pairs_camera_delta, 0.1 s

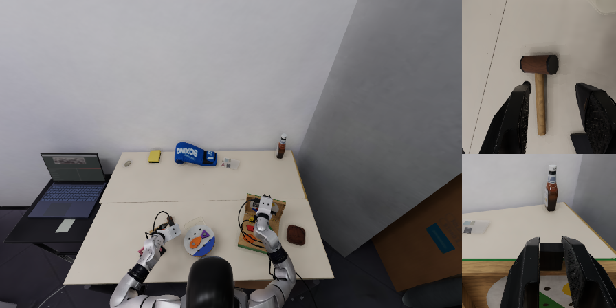R 165 198 914, 26 -61 75, 97 17 -20, 18. L -303 362 954, 5 1 100, 39 92 -3, 36. Camera 1023, 0 -69 -73

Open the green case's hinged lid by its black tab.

R: position x=+7 y=-10 z=+20 rotation rx=-5.1 ry=-1.6 rz=+0.9 grip=-18 | L: position x=-18 y=-12 z=+11 rotation rx=-6.8 ry=-0.2 rz=-4.5 grip=+1
